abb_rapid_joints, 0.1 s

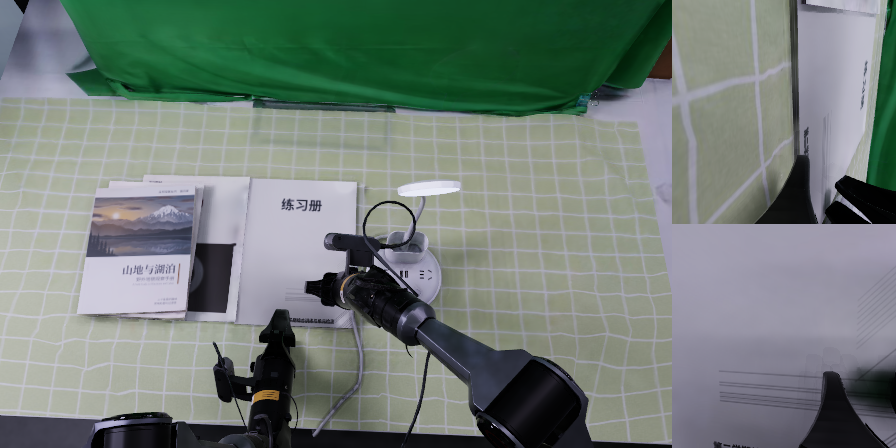R joints 48 115 -73 -5 32 51, 308 24 23, 26 22 -94, 4 -97 -22, 32. L joints -81 103 -24 -92 -61 -70, 223 116 52, 88 3 -48, 48 -1 88, 63. Camera 54 17 949, 38 2 -93, 8 -100 1
T_ROB_R: MoveAbsJ [48.4,114.8,-72.8,-5.3,32.2,51.2], vmax, fine, tool0;
T_ROB_R: g_MoveTo 32.1;
T_ROB_L: MoveAbsJ [-80.9,103.1,-24.1,-91.6,-61.1,-69.6], vmax, fine, tool0;
T_ROB_L: g_MoveTo 63.0;

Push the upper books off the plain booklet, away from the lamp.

T_ROB_R: g_MoveTo 32.0;
T_ROB_L: MoveAbsJ [-67.8,93.3,-19.9,-78.6,-51.0,-55.0], vmax, fine, tool0;
T_ROB_L: g_MoveTo 56.4;
